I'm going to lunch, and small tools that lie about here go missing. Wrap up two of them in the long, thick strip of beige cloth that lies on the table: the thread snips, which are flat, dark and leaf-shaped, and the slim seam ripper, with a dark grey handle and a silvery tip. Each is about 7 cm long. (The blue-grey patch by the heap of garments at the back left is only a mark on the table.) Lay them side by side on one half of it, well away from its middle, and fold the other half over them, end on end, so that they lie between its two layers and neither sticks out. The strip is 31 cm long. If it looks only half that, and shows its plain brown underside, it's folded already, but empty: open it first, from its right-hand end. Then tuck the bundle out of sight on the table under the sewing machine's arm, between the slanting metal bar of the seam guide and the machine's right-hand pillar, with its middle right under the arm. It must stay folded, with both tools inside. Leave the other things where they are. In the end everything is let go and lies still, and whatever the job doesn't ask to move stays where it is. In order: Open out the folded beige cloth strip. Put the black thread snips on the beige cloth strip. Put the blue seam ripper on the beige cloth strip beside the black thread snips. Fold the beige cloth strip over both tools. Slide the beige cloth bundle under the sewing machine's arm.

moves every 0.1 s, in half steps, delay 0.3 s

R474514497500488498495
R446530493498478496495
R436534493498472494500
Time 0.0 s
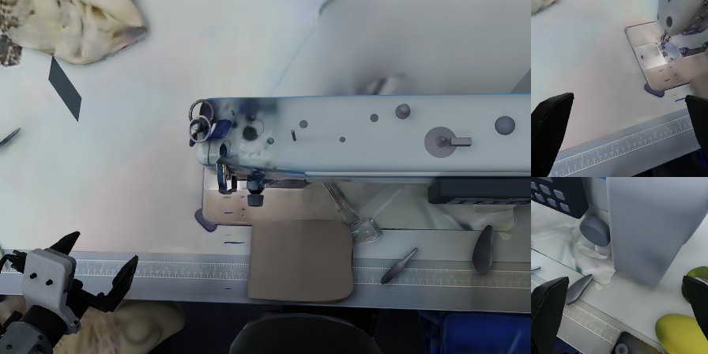C579 R588672252461557572589503545082e577656187 L439675256537559572591492460082e436673195

R431534491498470492494e491490478
R429538492498468492494e493484478
R429534492498470496500
R428530496502470496494
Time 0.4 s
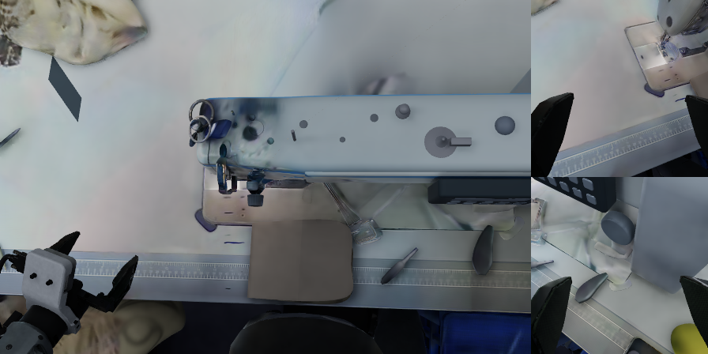C579 R581676251454558567583502555076e576658186 L439675256537559572591492460082e436673195

R425536492498470496495
R431536489498472496500
R431538489498470494494e502490498
R429540490498470494494e504490502
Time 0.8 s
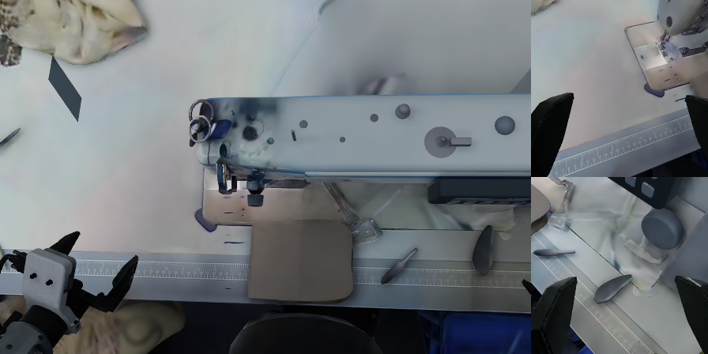C579 R568683249444561557571500570068e575656183 L439675256537559572591492460082e436673195

R431536489496470496500
R429536490498472496494
R427538488498470494494
R431536487498470494500
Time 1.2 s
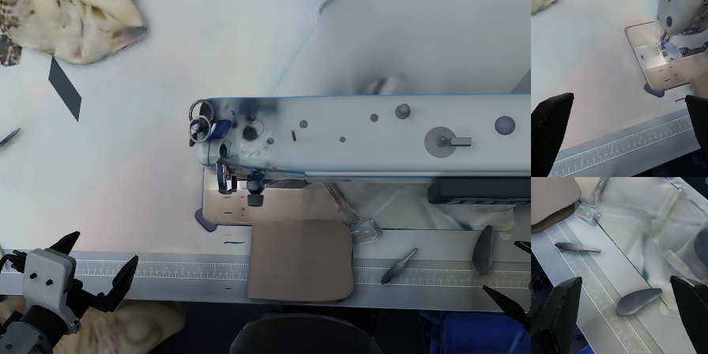C579 R557689247438564545558499581063e575656183 L439675256537559572591492460082e436673195

R429538488498470494494
R427540486496468496495
R431538483496472496500
R431540483496472496494
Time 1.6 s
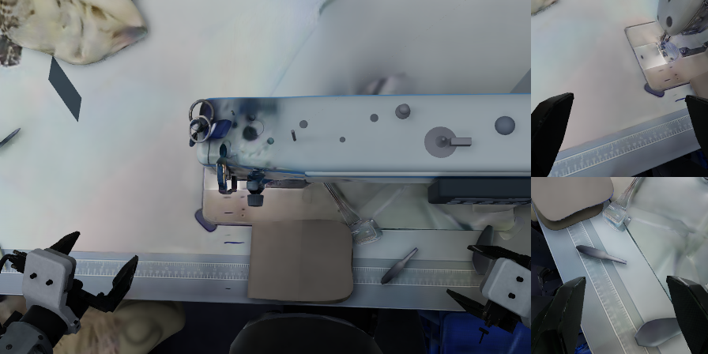C579 R547695246434566536545497589056e576658186 L439675256537559572591492460082e436673195

R429540482494472494494
R433538483496472494500
R455528480494480496500
R463522484494484498494
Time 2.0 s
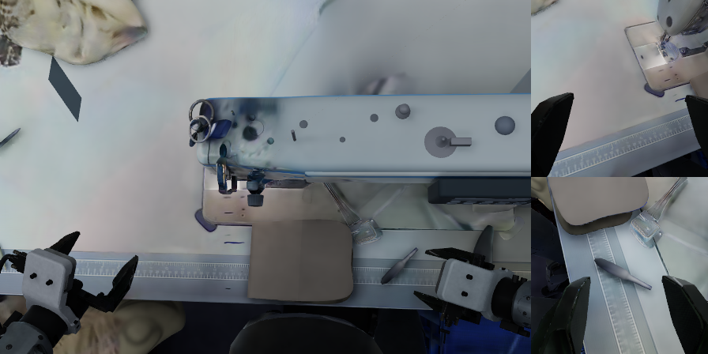C579 R535702245431569522527496596048e577661192 L439675256537559572591492460082e436673195

R465518488496486498494
R463518490498486498500
R467516488498488500500
R471512487498490500500
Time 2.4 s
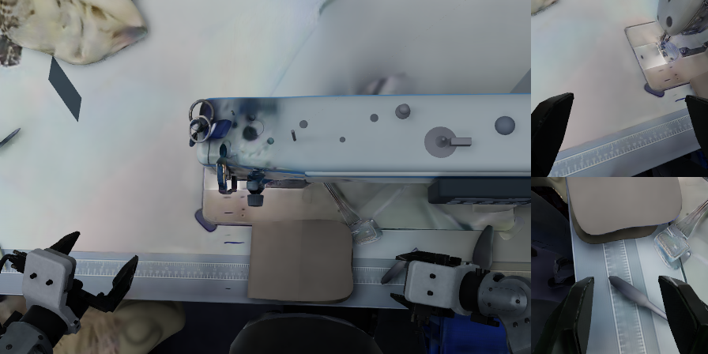C579 R528706244431571513517498599042e577664197 L439675256537559572591492460082e436673195

R478510491498492500500
R480508491498492500500
R480508493498492500500
R482508493498492500500
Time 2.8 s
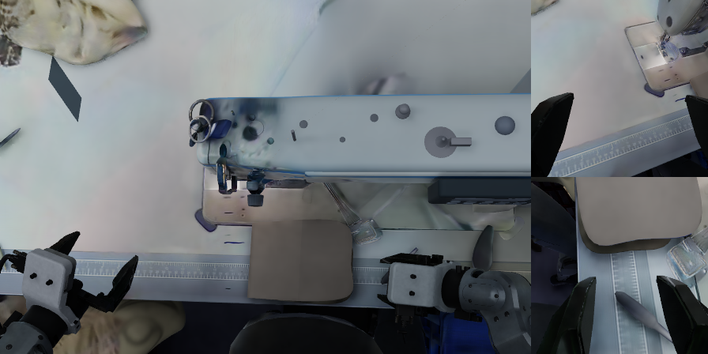C579 R525708243431572510512498599042e577666200 L439675256537559572591492460082e436673195

R482508493498492500500
R486504493
R490502493
R492500492
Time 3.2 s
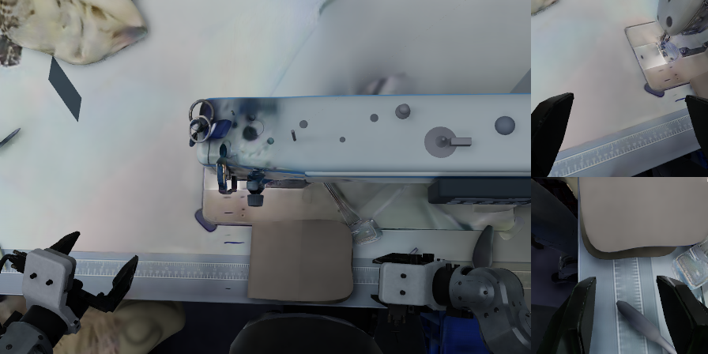C579 R522709243431572507508498600042e576667202 L439675256537559572591492460082e436673195

R492498494
R492498494
R492498494
R494498496
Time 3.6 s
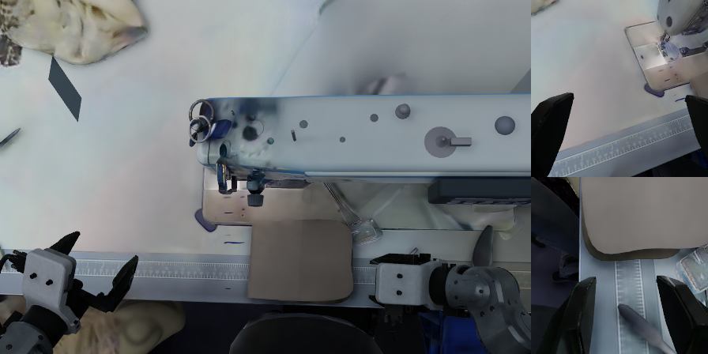C579 R522710243432573506507499600042e576668202 L439675256537559572591492460082e436673195

R496498498
hold
hold
hold
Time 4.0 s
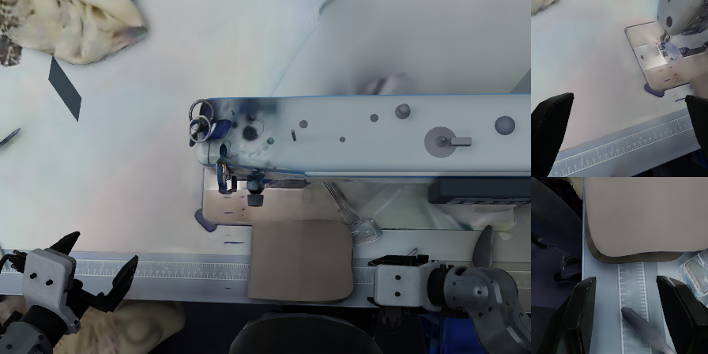C579 R521710242431572505507499600042e576668202 L439675256537559572591492460082e436673195

hold
R500512502
R498524502
R500534504
R500526502
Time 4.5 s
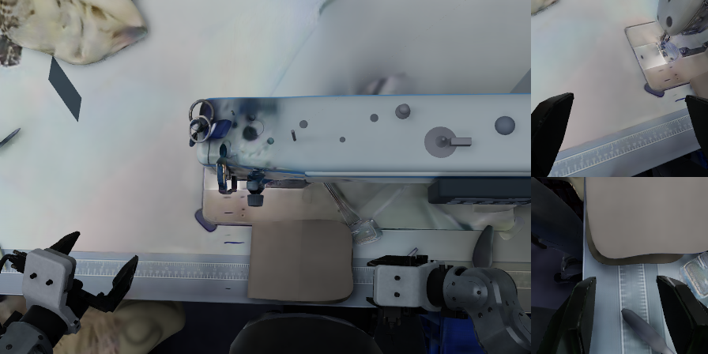C579 R521710242431572505506499600042e576668203 L439675256537559572591492460082e436673195

R496522502 Le497488486
R492522500 Le497484482
R484518503
R480514503 L500496502
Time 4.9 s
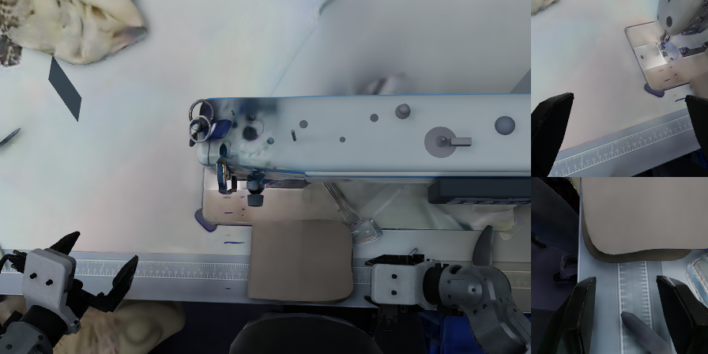C579 R520714242431572505506499600042e574670203 L439675256537559572591491460082e436673194

R474508507
R474506507
R478504505 Le497484484
R476502507 Le497484482
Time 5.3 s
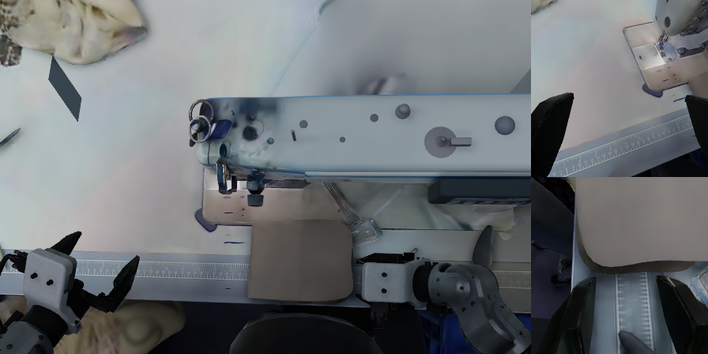C579 R516716243430572505506499600042e572673205 L439675256537559572591491460082e436671192

R472502509500498500500
R471500511
R480504505
R488504503 L508506500498498498492
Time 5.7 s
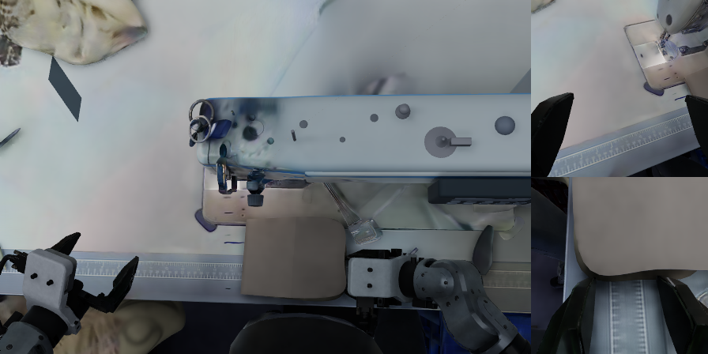C579 R513717245431572505506499600042e570675207 L439675256537560571591491460082e435670191

R490504502 L520510499496498494492
R488502505 L532514498494498492495
R486502505 L536516496492498492500e500500498
R486502505500498498500 L536518496490498493500e500498498
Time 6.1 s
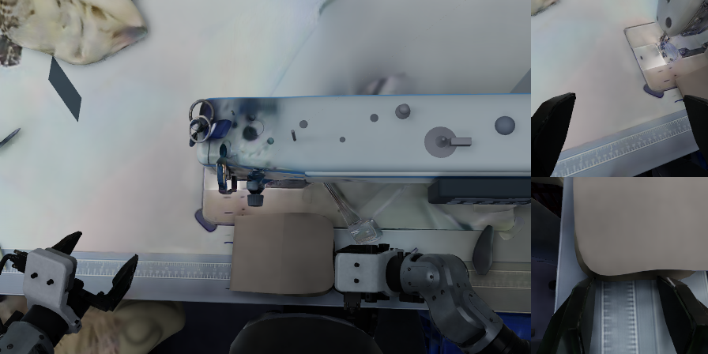C579 R509717246431572504505499600042e568677210 L440675256537559572591491460077e435670191

R486502505 L536518494490498491500
R488504505 L536516496492500492500
R490504504 L528514497494500494500
R490502504 L526516495492498494491
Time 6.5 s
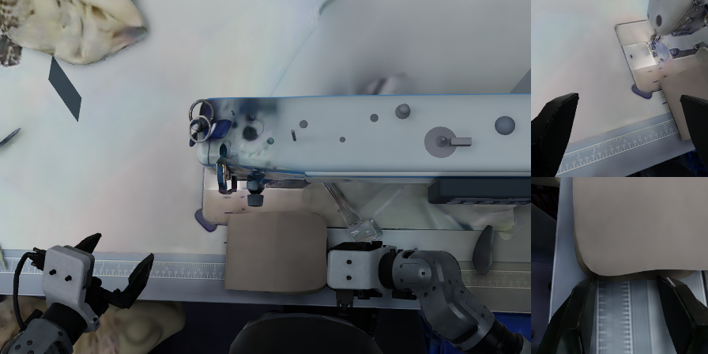C579 R507716247431572504504499600042e567678212 L445677256538560570592486462074e436671192

R488502505 L528516495492498492491
R486500505 L536516494492500490494
R486502505498498500500 L538516496492500490500
R486502505 L538516496492500490500
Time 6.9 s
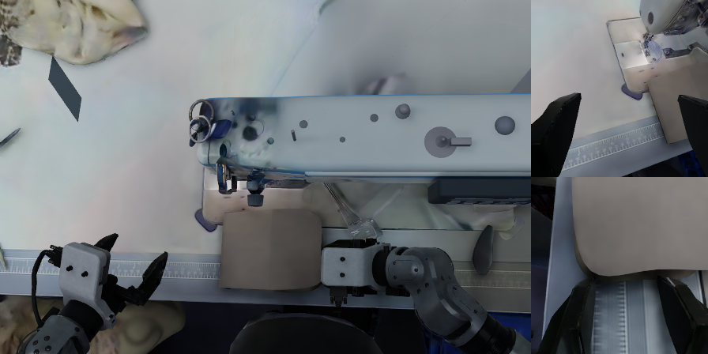C579 R505717248431572504504499600042e565679214 L449679256539561569592482464069e436673194

R486502505 L540516494489500489500
R486502505 L542516494490500491500e497478474
R490502504 L534512494494502490500e496470468
R494502502 L534510498496500490491
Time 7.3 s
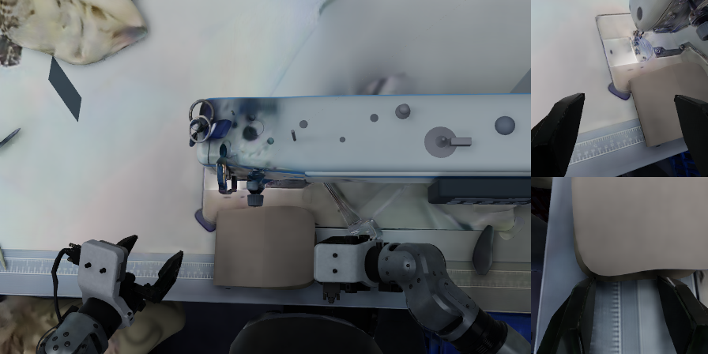C579 R502717249431572503504499600042e563680216 L454681257540562567592478466065e436672193

L534508502498500490491
L538512498494500490495
L540514496492500490500e493474484
L540516494492498490500e491472484
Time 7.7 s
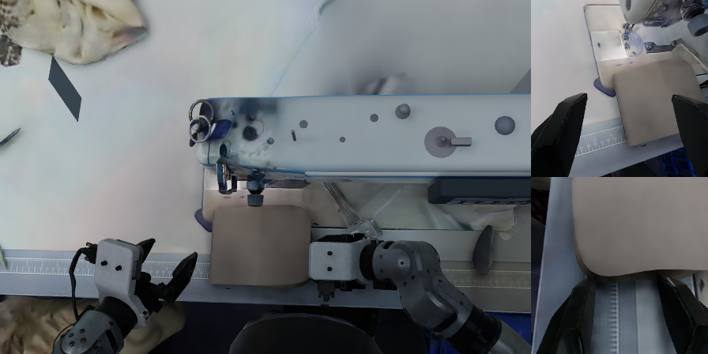C579 R501717249431572503503500600042e562680217 L459684256542563565591472469057e435668189

L540514496491498488500
L540510500493498488500
L532510496494498490500
R504496500 L532510494494498490491
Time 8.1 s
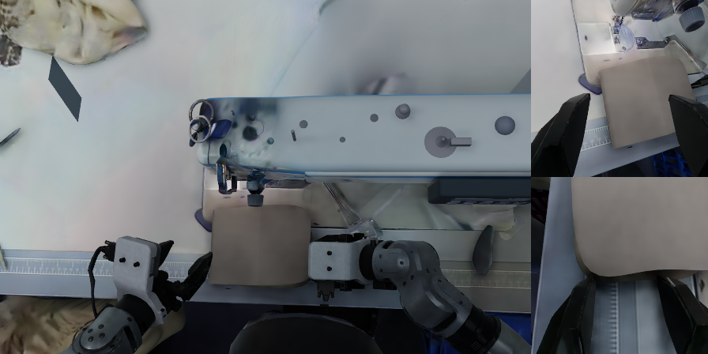C579 R501717249431572502503500600042e562680217 L464686256543564563590468471057e434665187

R510494499500502502500 L534512494494498490491e494490500
R516492501498504502500 L538514494492500490494e492494504
R516492501 L538516496492498490500
R514490499496504502500 L538514496492496490500
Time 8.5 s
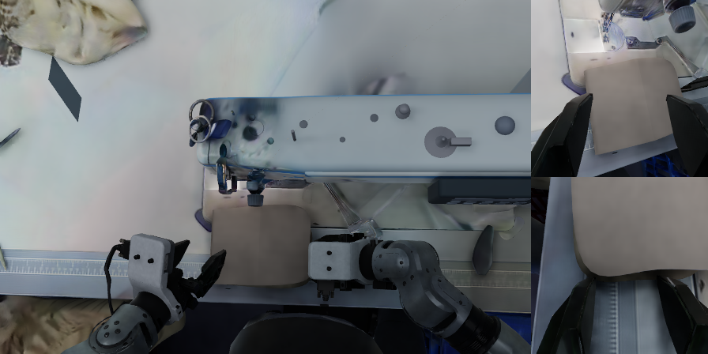C579 R501717249431573503503500600042e562680217 L469687256545564562589464473051e434666188

R514492497496504502500 L542514492489498489500
R516492497496504504500 L541518486488502491500
R514494497 L533516486490502493500
R510492499496506504488 L534512490492500492491
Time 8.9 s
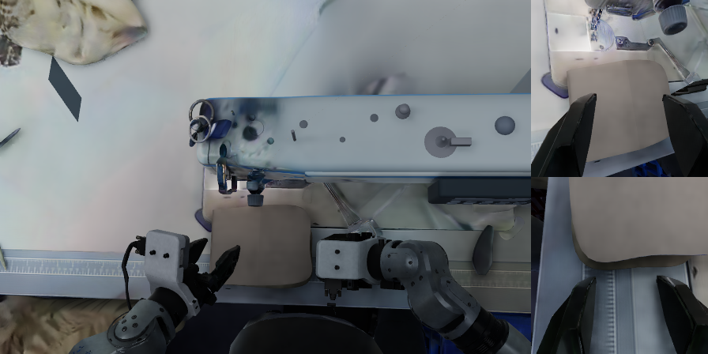C579 R504716250431572504506500600042e564679215 L475689258546563562588458477048e435669191

R510490499494508504488 L535514488492502492491
R512492499492512504493 L541516488490502491495
R512492497490512504500 L539516488490502491500
R512492499490512504500 L538514492492500490500
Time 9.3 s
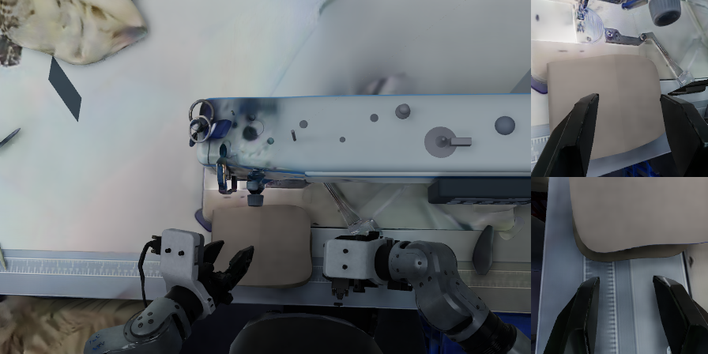C579 R506715250430571504508502600034e565679214 L479691257548564560587455479042e438674193

R512492499492510504500 L538516492492498490500
R512492499492510504500 L540516492492498490500
R510494498494508504500 L532512492494500494500e500502504
R510494498492508504490 L532510492494502494491e496500506
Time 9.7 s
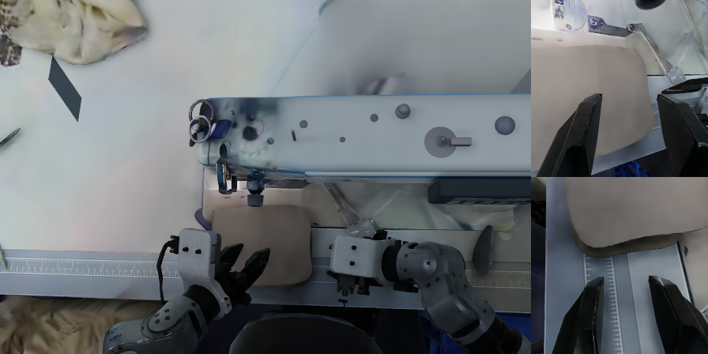C579 R508714250429570506515507599031e565679212 L485694257551564557584449482040e441677195

R510494498492508504490 L532510494494500492491
R510494498492510502495 L538508492491500488495
R510494498492510502500 L532510492492500492500
R510494498494508504500 L532510492494500494500
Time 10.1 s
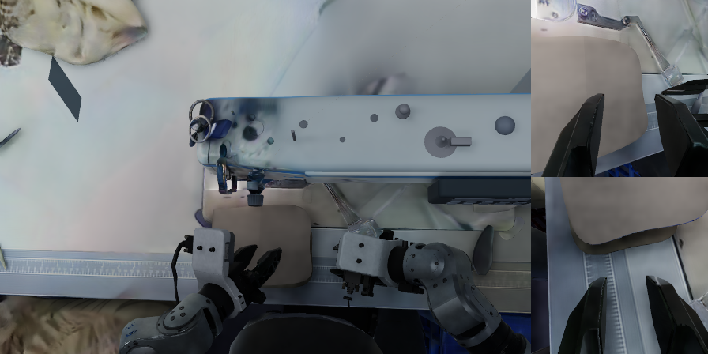C579 R509713250428569507520510597022e565679211 L490696256553565555583446484032e442679196

R508494498494508504500 L530508493494500494500
R506494498494506504500 L528508493494500494500
R506494498496506502500 L524506493496502494500
R506496498496506502500 L524504493496502494500
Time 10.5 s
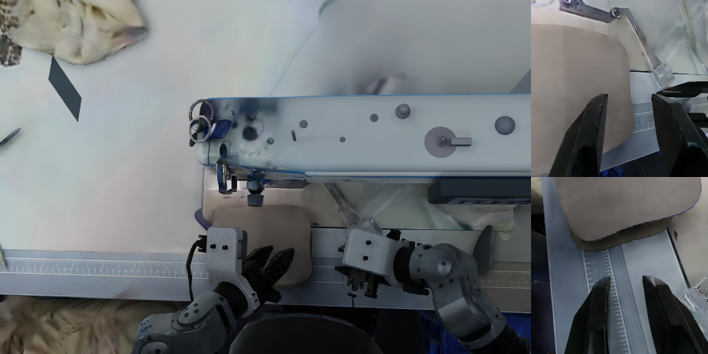C579 R510713250428569509524513596021e566679210 L493698257553565554582444487031e445681196

R506496498496506504500 L522502493496502494500
R504496498496504504500 L524502493496502494500
R504496498496504502500 L520502493496502494500
R504496498496504502500 L520502493498502494500
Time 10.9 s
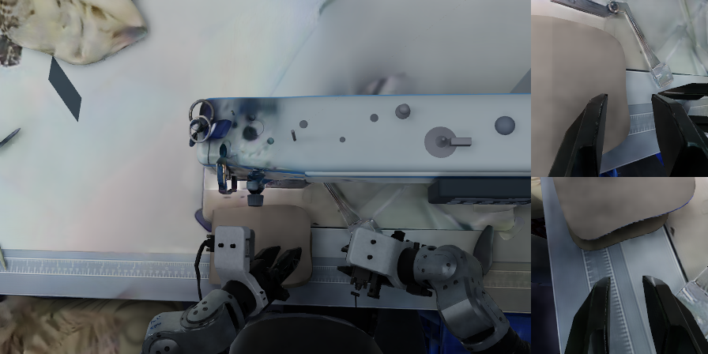C579 R511712250427568510527516595021e566679209 L496699257554565553580442489031e448683197

R506496498494506502491 L516498493
R506496498494506504491 L514496493
R506494496492508504494 L512496493
R508494496492508504500 L512496493
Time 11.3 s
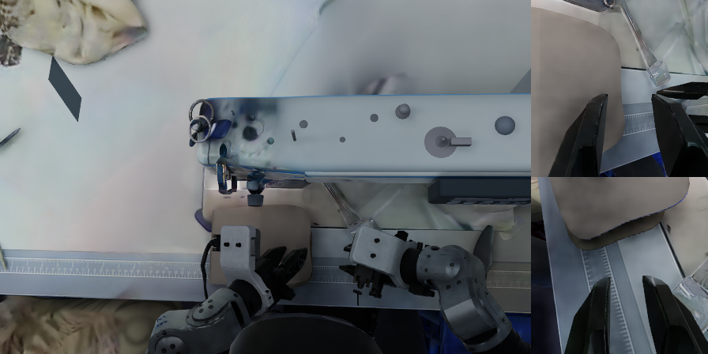C579 R512711250427568511530517594018e566679208 L497700257555565553580441490031e449684197

R508494496494508504500 L512496493
R508494498494506504500 L512496491
R508494498494506504500 L508496494
R508494498494508504500 L506496496e492496502
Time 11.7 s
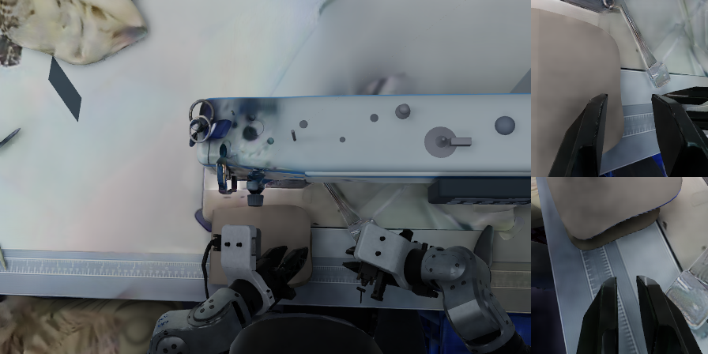C579 R513711250427567512533520592013e566679207 L498700257555565553580441490031e450684197

R508494498494508504500 L504498498
R506494498494508504500
R506496498494506504500
R504496496494504502500
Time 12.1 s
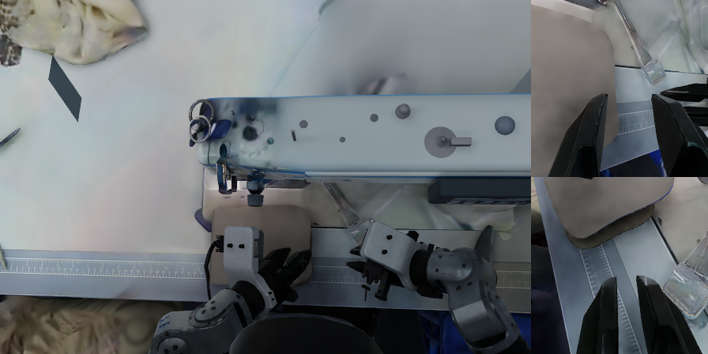C579 R514710250426566513537523590013e566679206 L499700256556564552579439489031e449684197

R502498496
R502498496
R500498496
hold
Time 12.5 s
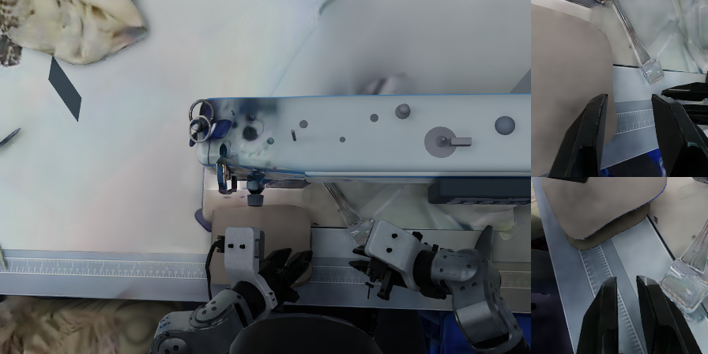C579 R515710250426566514539526588013e565679206 L499699256557564552579439489031e449684197

hold
hold
hold
hold
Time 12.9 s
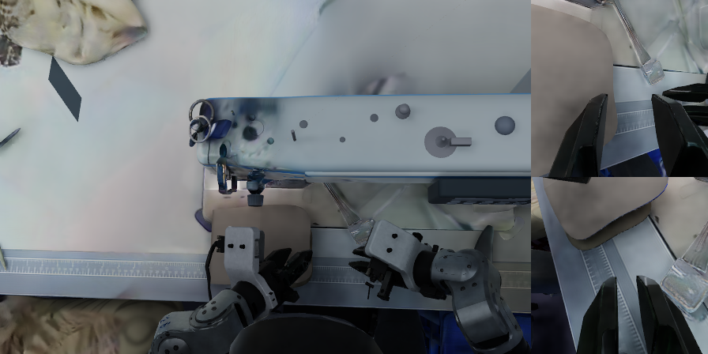C579 R515709250425565514539526588013e565679206 L499699256556564552579439489031e449684197

L502508500
L502514502
L504520502
L504520502
L504518500
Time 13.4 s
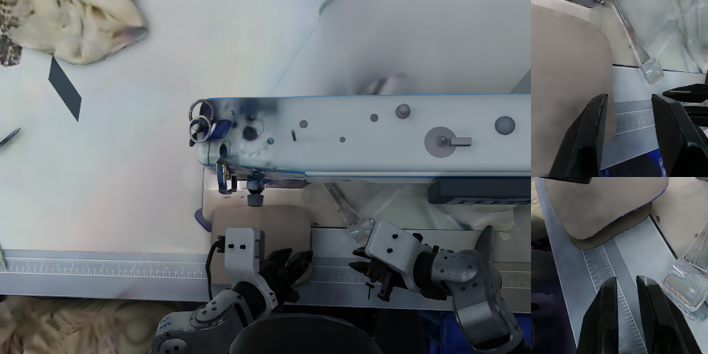C579 R515709250425565513539526588013e566679205 L499700256557564552578439489031e449684197

L502518500
L502516500
L502514500
L502512500
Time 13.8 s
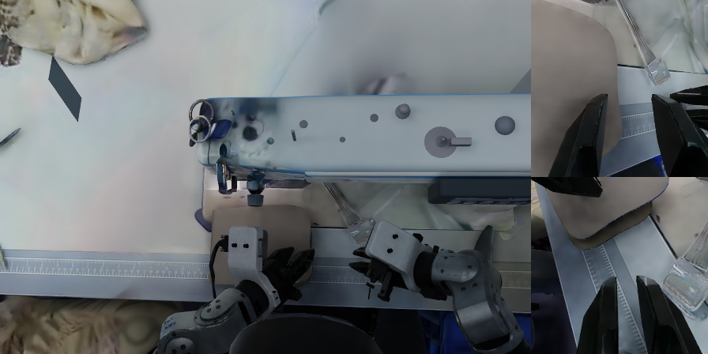C579 R515709250425565513539527588013e566679205 L500703256556564552579439489031e450684196

L502512500
L502510500
L500510500
L500510500
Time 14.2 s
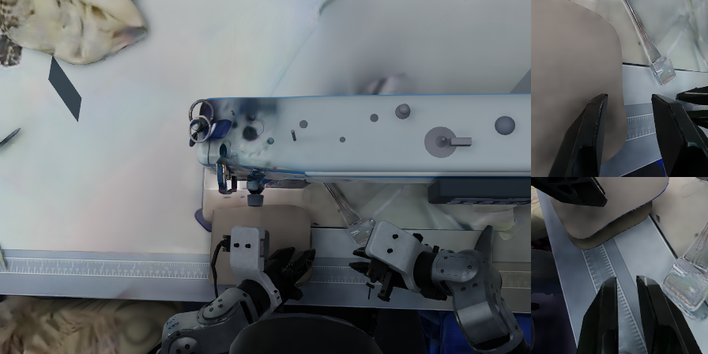C579 R515709250425565513539527588013e566679205 L500705256556564552579439489031e451684195

L500510500
L500510500
L500508498
L500508498
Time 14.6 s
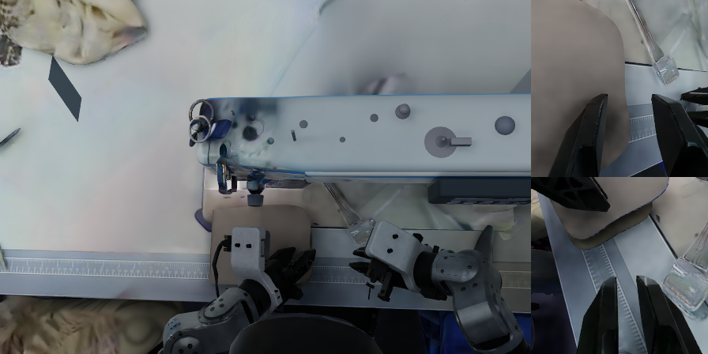C579 R515709250425565513539527588013e566679205 L500706257557564552579439489031e451684194

L500508498
L500510498
L500510498496500502488
L498512498496500502488
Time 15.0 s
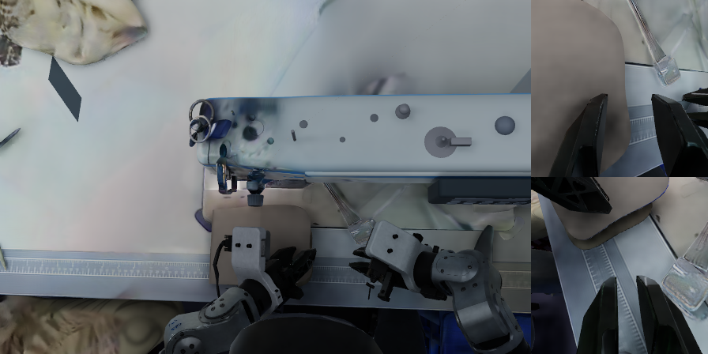C579 R515709250425565513539527588013e566679205 L500707257557563552578439489031e451684194

L500510498498500502493
L502508498500500500491
L500510498500500500492
L500508498498500500484e490496502
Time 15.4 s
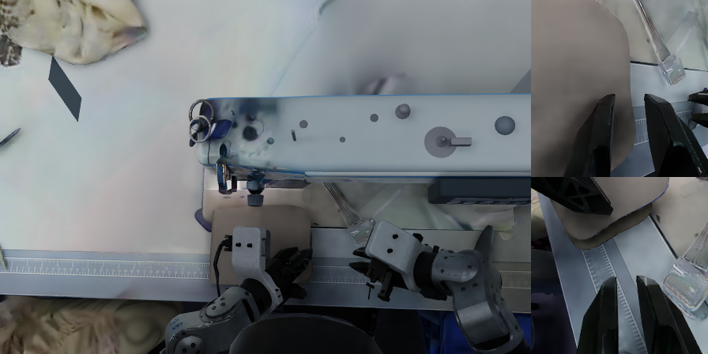C579 R515709250425565513539527588013e566679205 L500708257556564552579440489020e451684194

L500504500498500500488e490498504
hold
hold
hold
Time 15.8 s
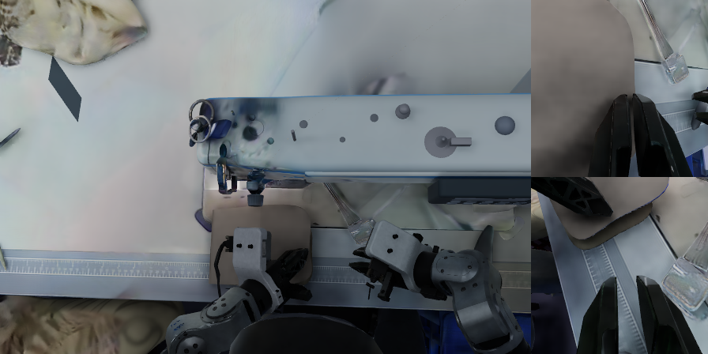C579 R515709250425565513539527588013e566679205 L500710256556565552580440489000e451683194

hold
hold
hold
hold
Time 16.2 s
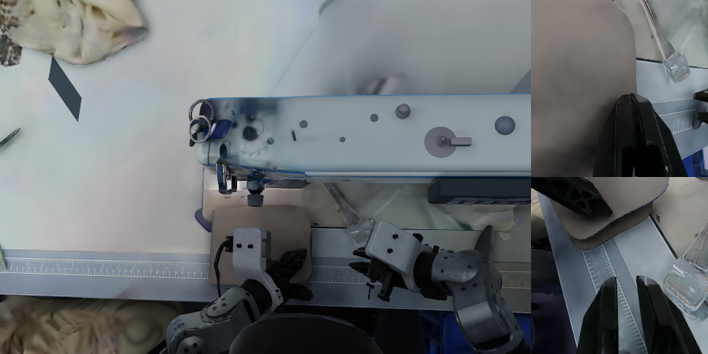C579 R515709250425565513539527588013e566679205 L500709256556565552579440490000e450683194

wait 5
L502492500500500500514
L502486500500500500512
L502480500500500500527
L502480498500500500519
L500488500502500500510
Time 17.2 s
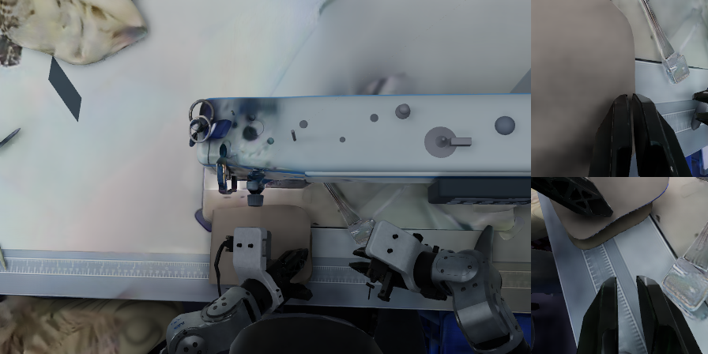C579 R515709250425565513539527588013e566679205 L500709256556565551579440490007e450683194

L500494500
L498502502
L498504502
L496508502
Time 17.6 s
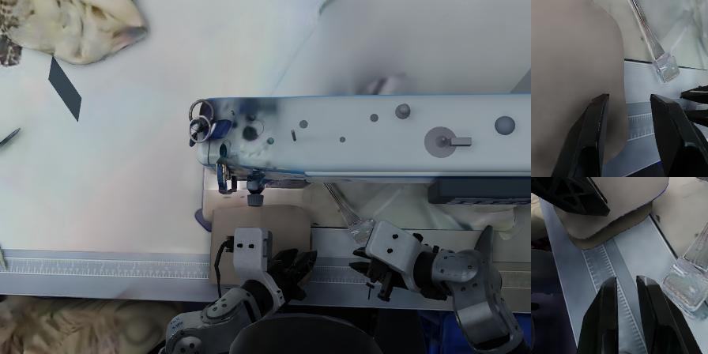C579 R515709250425565513539527588013e566679205 L501706256557565551579439490029e450684195

L496510500
L498510498
L498510498
L498512500
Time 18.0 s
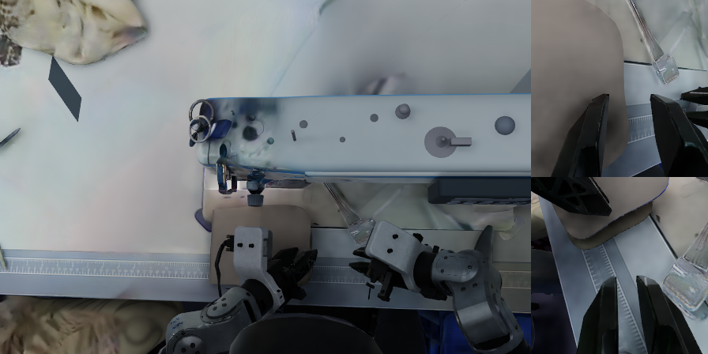C579 R515709250425565513539527588013e566679205 L501707256557564552579439489029e450684195

L498514498
L496512498
L496510496
L494510496
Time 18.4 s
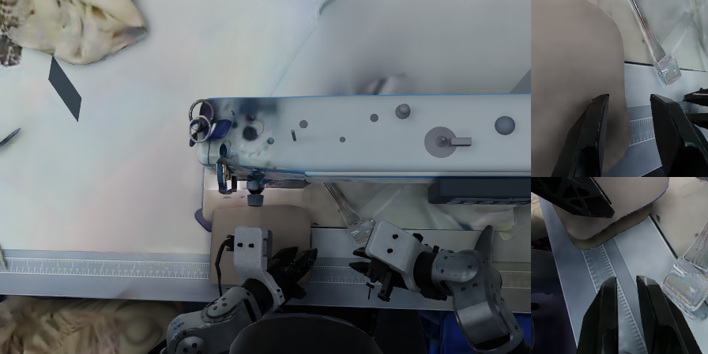C579 R515709250425565513539527588013e566679205 L501707257557563552578439489029e450683195

L494510496
L494510496
L494510496
L496508496
L496506496
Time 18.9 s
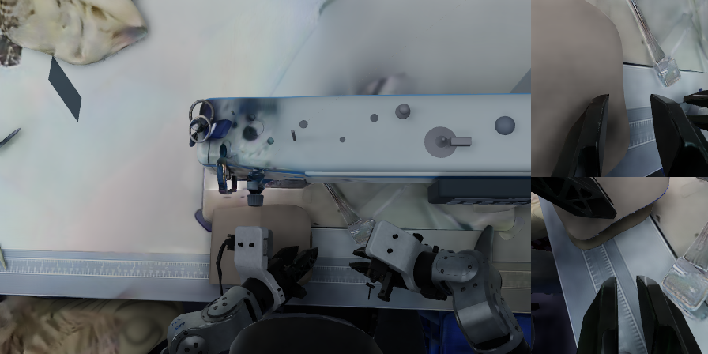C579 R515709250425565513539527588013e566679205 L501708257558562553578438488029e451683195

L496506496
L496510496496498504490
L496512496496498504490
L498510496498500502494
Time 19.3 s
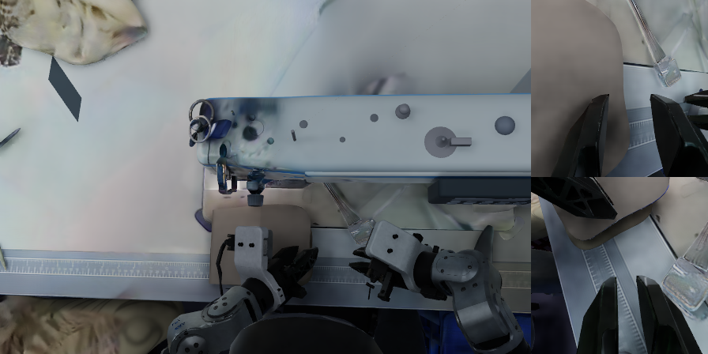C579 R515709250425565513539527588013e566679205 L501708257558562553578438488029e451683194

L502508496498502500491
L502510496498502500492
L502506496498502500485
L502504496500502500488
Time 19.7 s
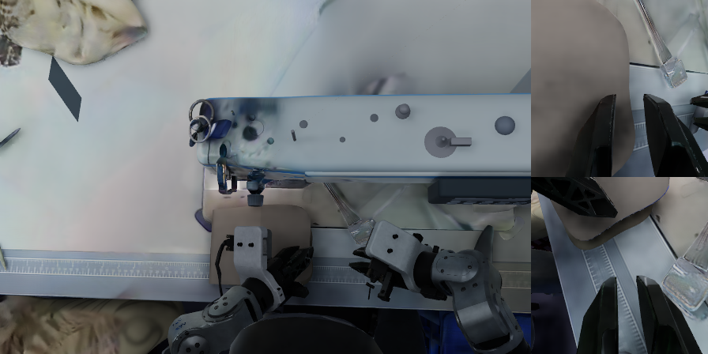C579 R515709250425565513539527588013e566679205 L500709257556564553579439490018e451683194

hold
L502496500
L504496500
L504496500
